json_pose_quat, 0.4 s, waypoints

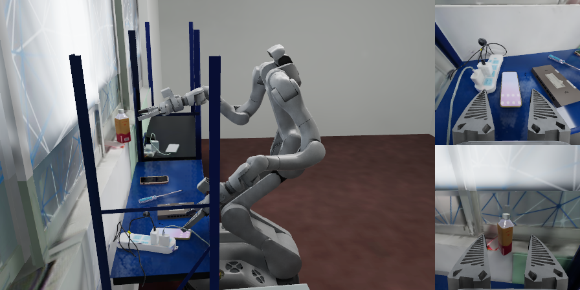R 551 -132 374, 95 14 -27, 14 -99 0, 119. L 292 464 75, 74 -9 -67, -12 -99 0, 119. Base. Camera 223 1877 931, -4 -94 -34, -100 4 0
{"right": {"position": [0.551, -0.132, 0.374], "rotation": [0.042, -0.796, -0.058, -0.601], "gripper": 0.119}, "left": {"position": [0.292, 0.464, 0.075], "rotation": [0.026, 0.911, -0.056, 0.407], "gripper": 0.119}, "base": [0.000, 0.000, 0.000]}

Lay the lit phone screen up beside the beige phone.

{"right": {"rotation": [0.042, -0.796, -0.057, -0.601]}, "base": [0.005, -0.001, -0.001]}
